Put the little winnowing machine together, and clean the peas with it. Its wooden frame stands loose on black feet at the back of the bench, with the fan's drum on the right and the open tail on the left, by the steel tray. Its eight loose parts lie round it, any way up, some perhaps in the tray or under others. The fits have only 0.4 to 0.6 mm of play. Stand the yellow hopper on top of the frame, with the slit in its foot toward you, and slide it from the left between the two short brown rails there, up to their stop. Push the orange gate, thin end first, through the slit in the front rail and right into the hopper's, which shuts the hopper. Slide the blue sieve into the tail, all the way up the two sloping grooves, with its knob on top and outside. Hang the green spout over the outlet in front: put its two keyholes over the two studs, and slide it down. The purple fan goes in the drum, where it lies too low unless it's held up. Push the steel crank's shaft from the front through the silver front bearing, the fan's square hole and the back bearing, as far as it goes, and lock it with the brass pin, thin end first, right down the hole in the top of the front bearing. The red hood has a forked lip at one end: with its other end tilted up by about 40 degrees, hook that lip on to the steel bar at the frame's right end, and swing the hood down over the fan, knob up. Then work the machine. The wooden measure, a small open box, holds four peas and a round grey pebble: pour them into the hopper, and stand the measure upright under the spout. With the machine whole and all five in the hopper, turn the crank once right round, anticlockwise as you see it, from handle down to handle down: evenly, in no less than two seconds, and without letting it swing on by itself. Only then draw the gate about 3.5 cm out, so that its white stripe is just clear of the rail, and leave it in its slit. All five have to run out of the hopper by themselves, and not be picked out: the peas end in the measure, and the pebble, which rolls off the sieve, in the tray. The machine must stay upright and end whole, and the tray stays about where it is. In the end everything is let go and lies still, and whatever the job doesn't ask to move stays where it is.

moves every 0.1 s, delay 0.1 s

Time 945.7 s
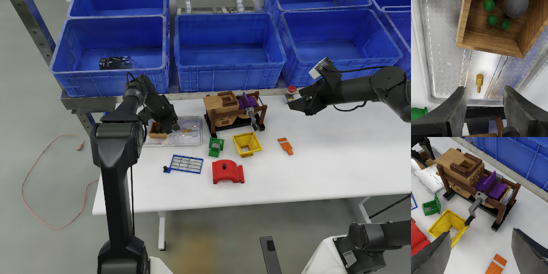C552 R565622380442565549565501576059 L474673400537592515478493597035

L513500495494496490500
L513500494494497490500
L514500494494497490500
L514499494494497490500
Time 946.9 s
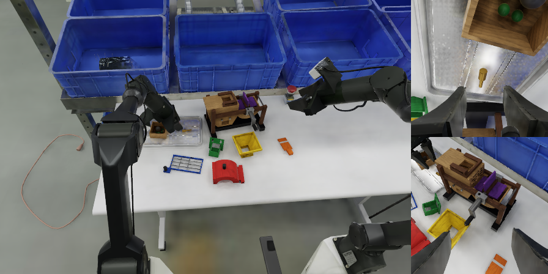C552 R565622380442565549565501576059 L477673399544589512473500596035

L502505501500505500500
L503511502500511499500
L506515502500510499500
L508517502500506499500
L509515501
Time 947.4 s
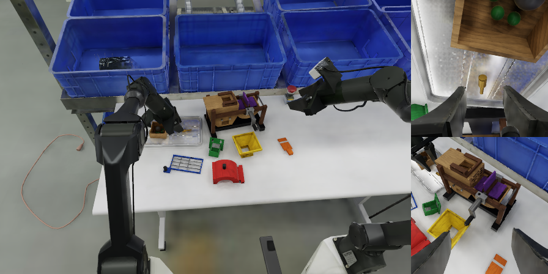C552 R565622380442565549565501576059 L477677400545589509480500598035

L509513502
L509510503
L508509502
L506506501
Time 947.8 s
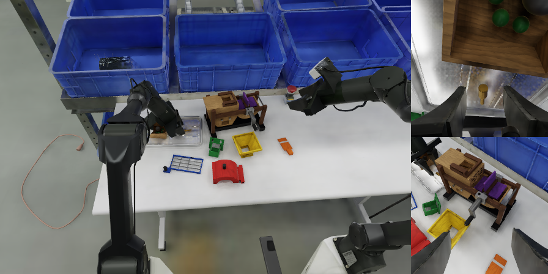C552 R565622380442565549565501576059 L479681400546589508481501598035

L504504500
L503502500
L503501500
L503501500
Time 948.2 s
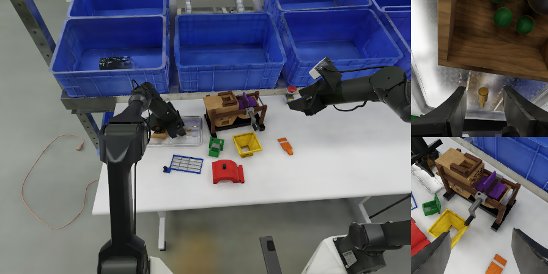C552 R565622380442565549565501576059 L479682400546589508481501598035

L502501500
L502501500
L502501500
hold
hold
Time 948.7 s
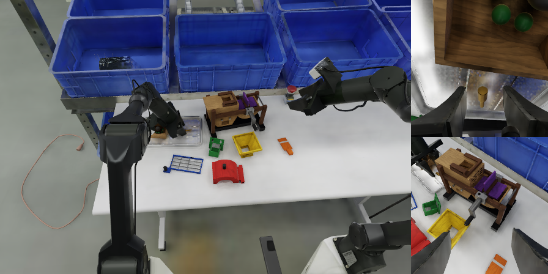C552 R565622380442565549565501576059 L480682400546589509481500598035

hold
hold
L500500499499500500465
L500500499499500500465
L499501499499500500479
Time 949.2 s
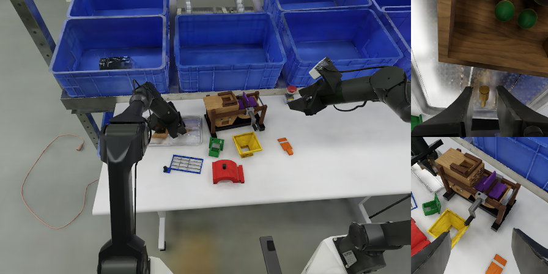C552 R565622380442565549565501576059 L480682400546588509482500598015

L499500500500500500492
L499500500500500500492
L499501500500500500492
L499490499
L499480499
L499471496504503505492
L498462496509506510492
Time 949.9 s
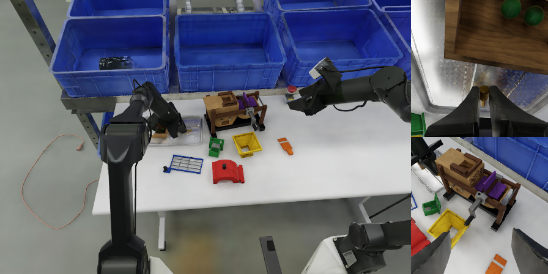C552 R565622380442565549565501576059 L481681400546589507482501598009

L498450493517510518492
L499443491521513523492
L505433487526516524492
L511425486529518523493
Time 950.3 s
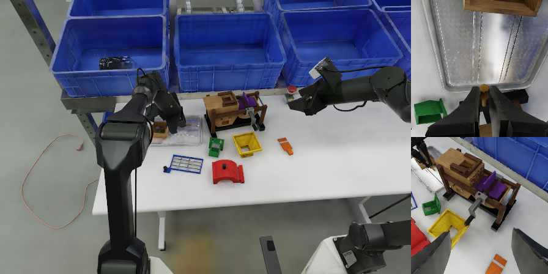C552 R565622380442565549565501576059 L481666395532594515495486599004

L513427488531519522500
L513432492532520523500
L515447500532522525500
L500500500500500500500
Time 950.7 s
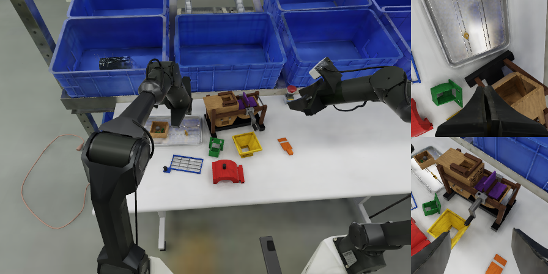C552 R565622380442565549565501576059 L488644389517592536522461590000

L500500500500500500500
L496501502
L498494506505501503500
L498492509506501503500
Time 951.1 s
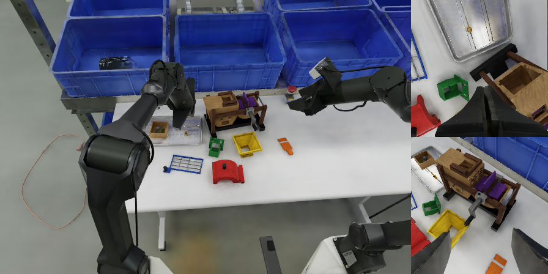C552 R565622380442565549565501576059 L489644386517593534524463590000

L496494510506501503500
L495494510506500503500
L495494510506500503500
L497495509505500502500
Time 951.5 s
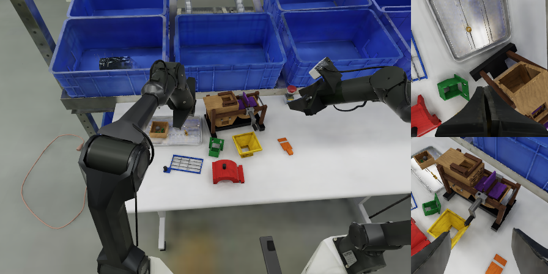C552 R565622380442565549565501576059 L489644386516593534525463589000

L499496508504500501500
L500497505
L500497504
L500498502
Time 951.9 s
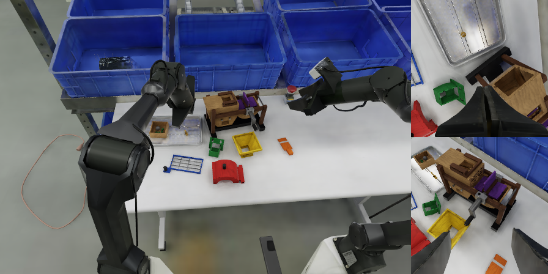C552 R565622380442565549565501576059 L488643387515592537526460588000

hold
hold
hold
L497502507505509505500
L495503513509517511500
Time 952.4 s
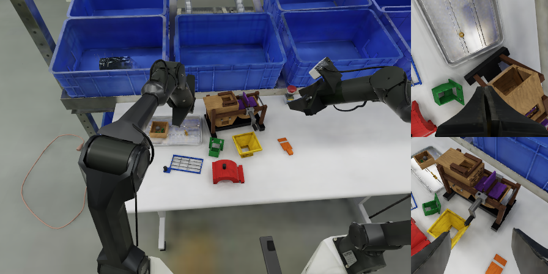C552 R565622380442565549565501576059 L488642388515591538526459587000

L493512515512532518514
L492523514511542523507
L491531513510548526516
L490534513510549527511
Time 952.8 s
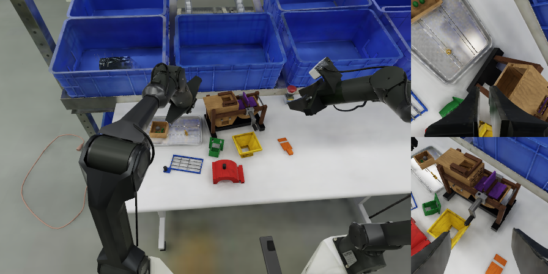C552 R565622380442565549565501576059 L487645392514589544561457567010

L488535512509546525518
L489535510507543524511
L489534508506537521506
L490533507504533518500
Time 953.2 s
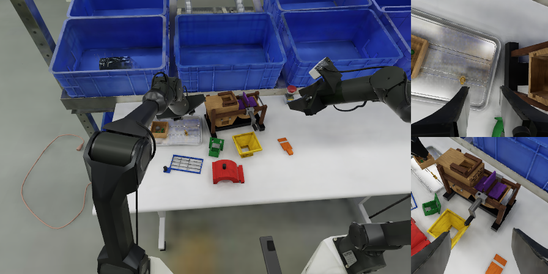C552 R565622380442565549565501576059 L484656396513589545594475521029

L490530505503526514500
L491526503501521511500
L493520501500513507500
L494516500500508504500
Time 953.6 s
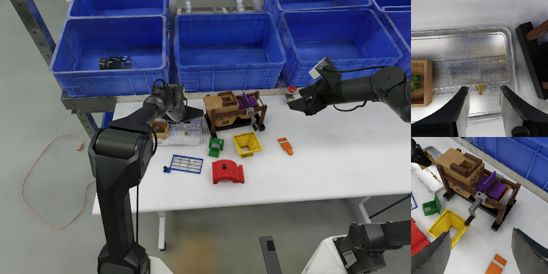C552 R565622380442565549565501576059 L481664397512590543599490491029

L496510500500504502500
L497506500
L498504500
L498503500
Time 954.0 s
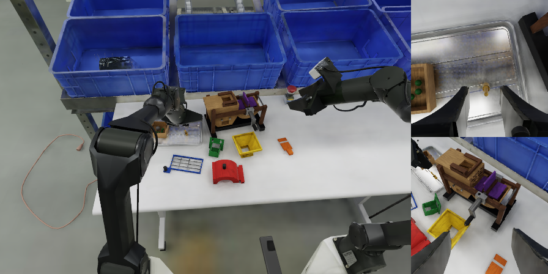C552 R565622380442565549565501576059 L481667397512590542599494485029

L498503500
L498502499
L499502499
hold
